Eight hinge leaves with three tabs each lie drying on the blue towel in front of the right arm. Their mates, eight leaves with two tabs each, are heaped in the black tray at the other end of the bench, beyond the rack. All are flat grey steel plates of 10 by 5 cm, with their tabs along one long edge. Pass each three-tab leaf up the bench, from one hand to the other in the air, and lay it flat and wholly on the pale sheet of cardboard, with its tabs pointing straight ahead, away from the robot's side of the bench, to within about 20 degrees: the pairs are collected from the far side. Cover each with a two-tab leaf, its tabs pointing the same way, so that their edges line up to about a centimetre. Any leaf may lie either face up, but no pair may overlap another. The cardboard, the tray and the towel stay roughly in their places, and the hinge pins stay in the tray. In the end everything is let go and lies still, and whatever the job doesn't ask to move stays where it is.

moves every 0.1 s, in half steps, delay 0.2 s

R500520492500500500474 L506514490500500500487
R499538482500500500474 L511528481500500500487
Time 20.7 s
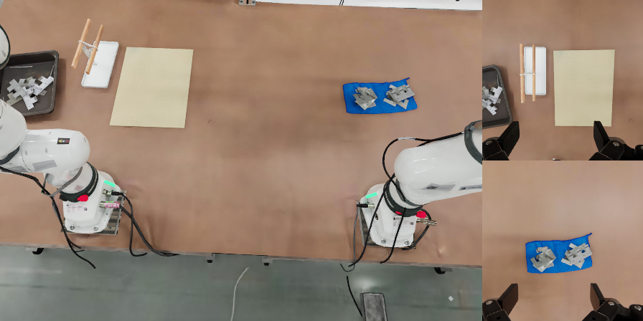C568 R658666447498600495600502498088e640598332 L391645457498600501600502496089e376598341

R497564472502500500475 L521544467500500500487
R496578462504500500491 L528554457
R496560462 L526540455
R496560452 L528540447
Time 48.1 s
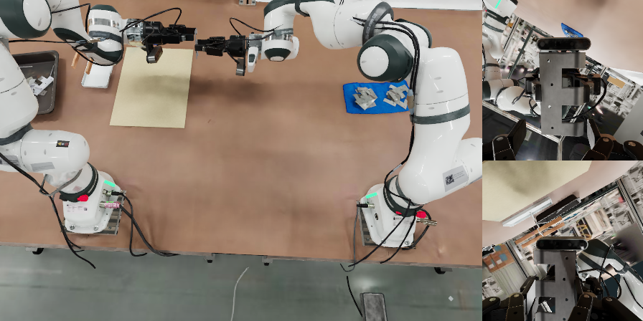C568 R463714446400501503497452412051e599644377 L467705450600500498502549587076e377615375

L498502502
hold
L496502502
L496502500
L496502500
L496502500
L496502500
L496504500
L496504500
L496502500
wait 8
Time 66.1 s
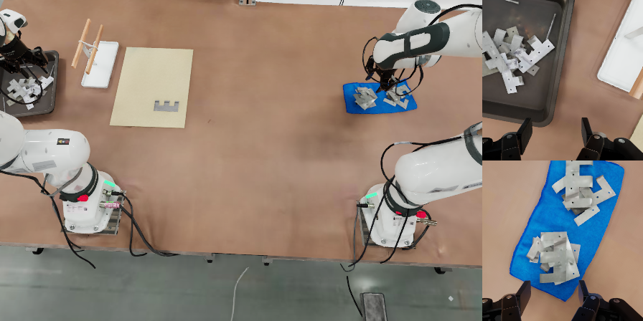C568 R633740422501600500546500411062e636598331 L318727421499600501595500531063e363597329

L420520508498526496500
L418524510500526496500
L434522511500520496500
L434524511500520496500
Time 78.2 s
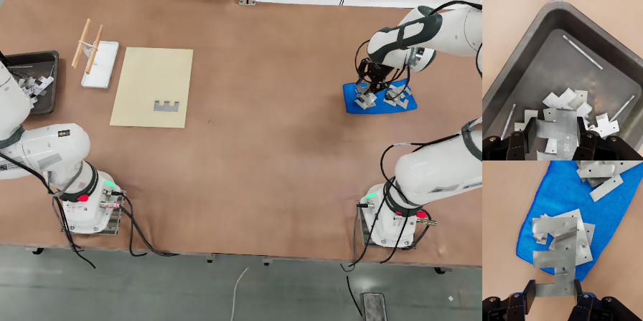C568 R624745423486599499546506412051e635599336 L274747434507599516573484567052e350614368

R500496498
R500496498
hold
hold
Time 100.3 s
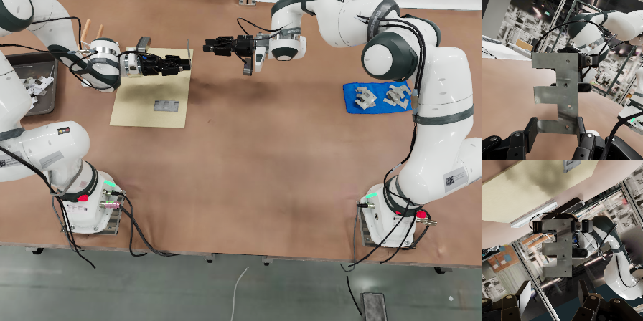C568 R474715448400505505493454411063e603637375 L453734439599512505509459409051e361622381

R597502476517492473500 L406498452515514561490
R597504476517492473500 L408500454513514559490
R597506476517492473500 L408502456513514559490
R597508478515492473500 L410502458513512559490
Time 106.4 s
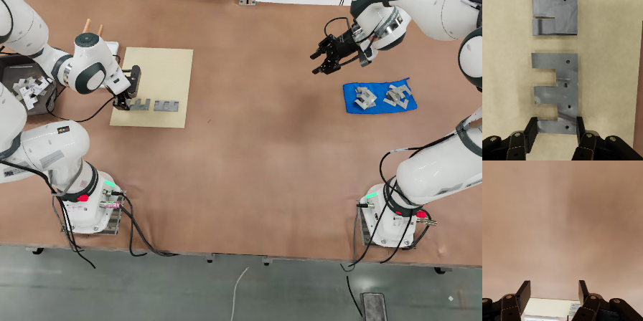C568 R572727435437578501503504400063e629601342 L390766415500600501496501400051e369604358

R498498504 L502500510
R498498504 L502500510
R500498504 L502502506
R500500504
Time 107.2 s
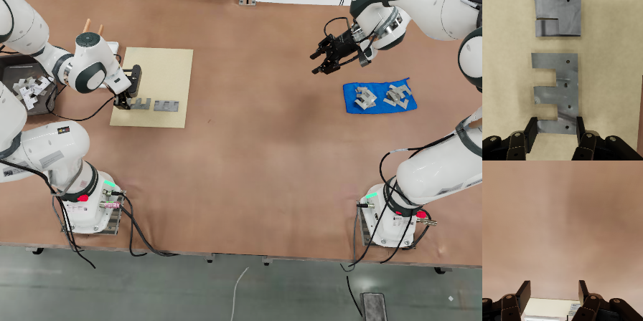C568 R571727435437578501502504400063e629601342 L391767417500600502496502400051e369604359

L500498502500500500514
L500498502500500500513
L500498500500500500513
L500500500500500500507
hold
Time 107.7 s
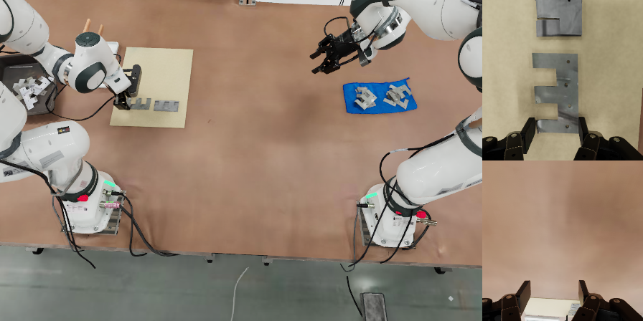C568 R571727435437578501502504400063e629601342 L391766417500600502496502400064e369604359

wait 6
R516506499502498496500 L500480498
R534508496504496492500 L500460498
R560512493505492486500 L498430498498484500500
R578514489507492482500 L486404495498472504500
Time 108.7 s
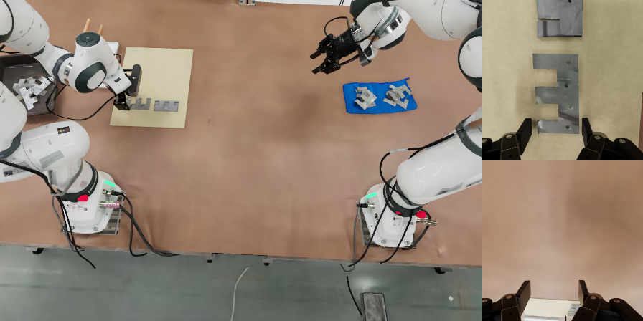C568 R573727435438579501504504400063e629601342 L392766417502600502496502400064e370604357

R563510487507494486500 L476414491500476508500
R569508483507494484500 L467408487502474510500
R579508478509490482500 L465408482500468510500
R575504477509492482500 L467420475500470508500
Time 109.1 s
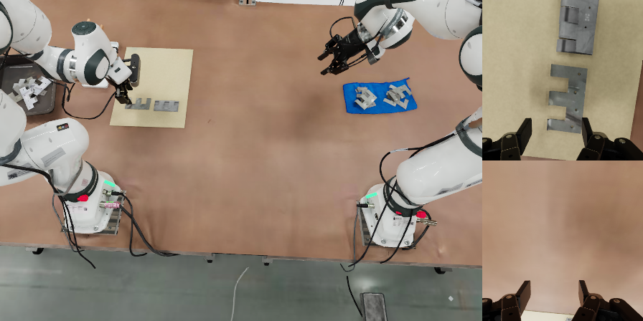C568 R582730435445583499509505400063e630601342 L394756420503600501510501401064e375600348

R583502476511492481500 L463418476500468506500
R591502474511490479500 L459416474500464504500
R581500474511490481500 L459426474500466504500
R585500472511488479500 L447430476500462504500
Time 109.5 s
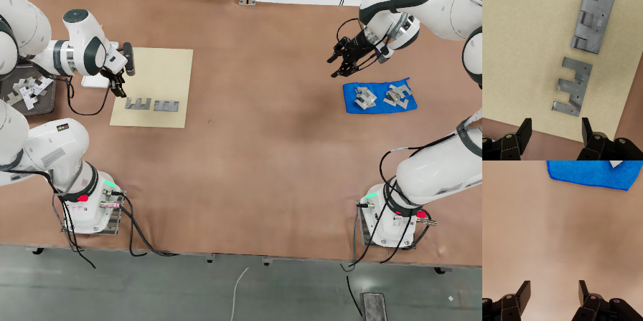C568 R595733434455589498516506401063e632601341 L389745420501600501528500404064e382598334

R589502472511488479500 L441434477500458502500
R579502474511488481500 L445444476500462500500
R581502474511488481500 L435452479502462500500
R587504474511486479500 L427458479502458500500
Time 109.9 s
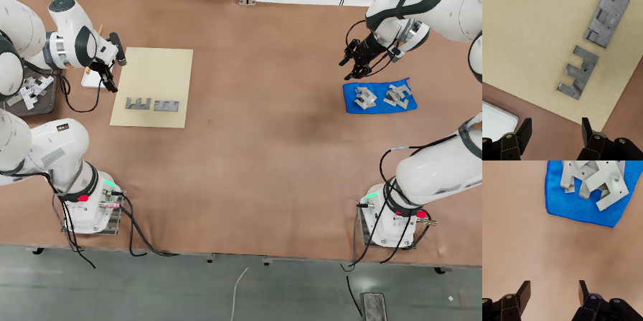C568 R608735432465594498522506403063e634600339 L381737419500600501545501411064e386597326

R577502475509488482500 L433466479500462498500
R581502474509486482500 L427472477500460498500
R585502474509486482500 L425476477500458498500
R573500477509486484500 L435478481500462498500
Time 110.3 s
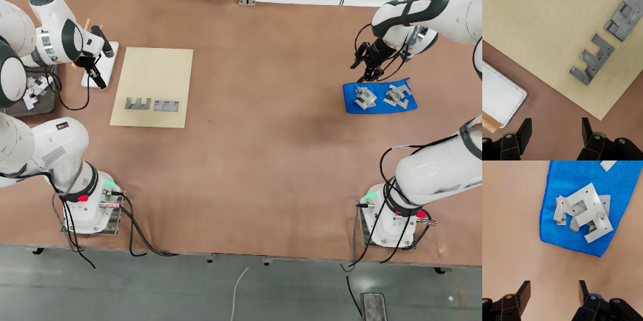C568 R619737431474596498528505404063e635600338 L372734419499600501559501419064e387598323

R577500475509486482500 L429480481500460498500
R579502474509484482500 L423482481500456498500
R561498477507486486500 L437482485500464498500
R559498477507488488500 L431484485500462498500
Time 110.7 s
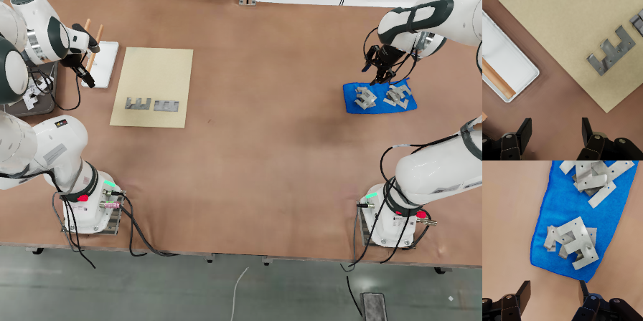C568 R631739429484599498535503406063e637599337 L361733418499600501574501433064e387598324

R561498479507486486500 L425486487500458498500
R547498480508488490500 L439488489498466498500e496500504
R545498480508488490500 L431492489498464498500e487498513
R545498480508488490500 L424496491496460498500
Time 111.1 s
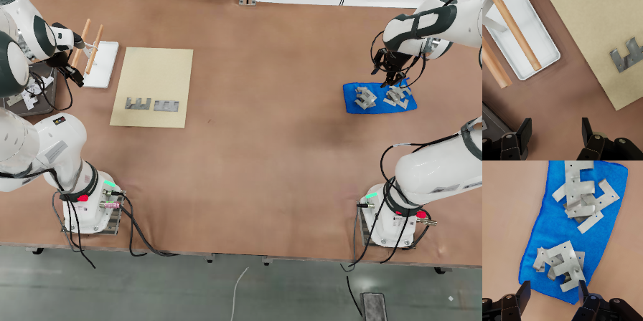C568 R642740428493600497540500408063e638599337 L348732417499600502587502451064e387597325

R535496482508490492500 L438500493496468498500
R533496483506492492500 L430506497496466496500
R533496483506492492500 L424510497496462496500
R523494485506492494500 L436508499496468496500
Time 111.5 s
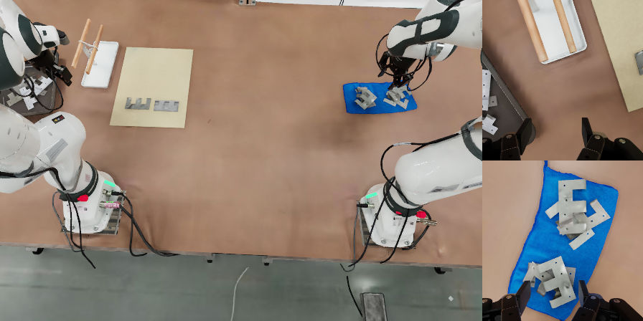C568 R648741427498600497543498410063e639599337 L338731416498600502595502468064e384597328

R513494487506496498500 L428510501498464496500
R501492488506498500500 L422512501498460496500
R498492490506498502500 L436512503498468496500
R498492490506498502500 L428514503500466496500
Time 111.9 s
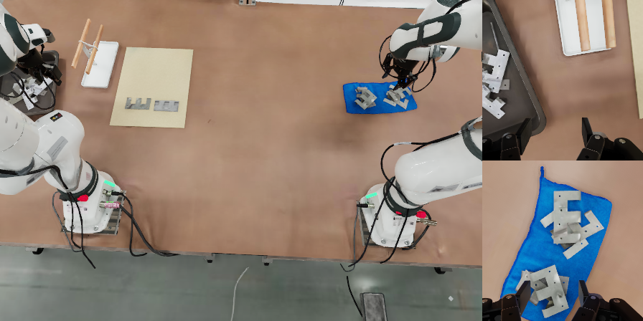C568 R651742426500600497545497411063e639599337 L327732416499600501599501487064e379597332

R498492490506498502500 L422518503500462498500
R498492490506498502500 L436516503500468498500
R498492490506498502500 L428518503500464498500
R496492490506496502500 L422520503500460498500
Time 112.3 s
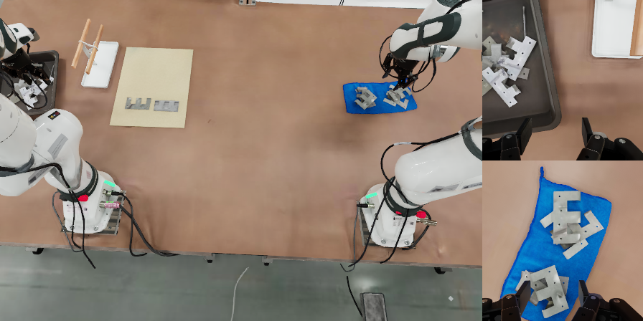C568 R651742426500600497545497411063e639599336 L318734415499600501600501503064e373597336

R496492490 L436516505500468498500
R496492494 L432520505500468496500
R496494496 L434522505500468496500
R496496500 L440520505500472498500
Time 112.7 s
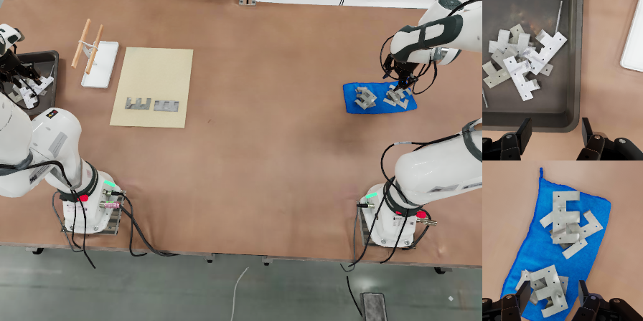C568 R651741425500600500544500410063e639599335 L307736415499600500597501523064e365598339

R498498500 L446518504500474498500
L454516504500478498500
L458512504500480498500
L464510504500484500500
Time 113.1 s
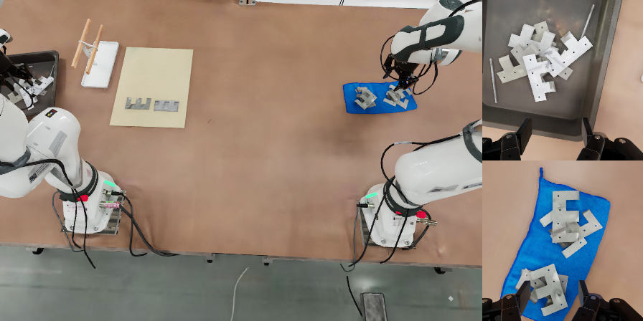C568 R651741425500600500545500410063e639599334 L300739415500600500593500535064e359600342

L474506503500490500500
L478504503500492500500
L480502501500492498500
L478502501500490500500
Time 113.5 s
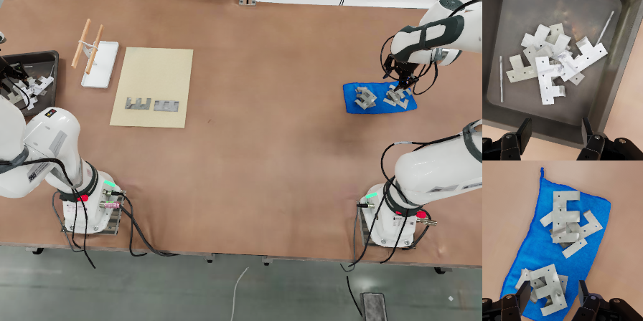C568 R651741425500600500546500411063e639599334 L296741416500600500591500542064e355601343

L476504499500490500500
L476504499500490498500
L480504501500494498500
L486502501
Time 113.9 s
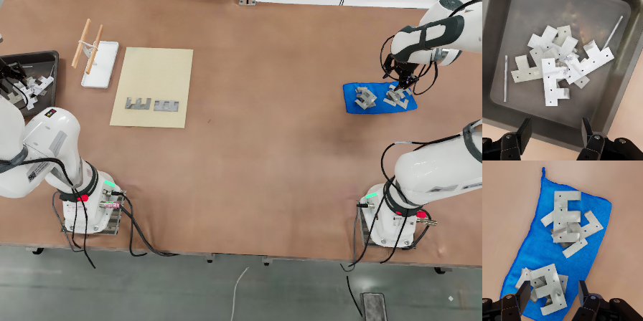C568 R651741425500600500546500411063e639598334 L294741416500600500588500547064e353601344

L490500500
L494498500
L494498498
L496498498
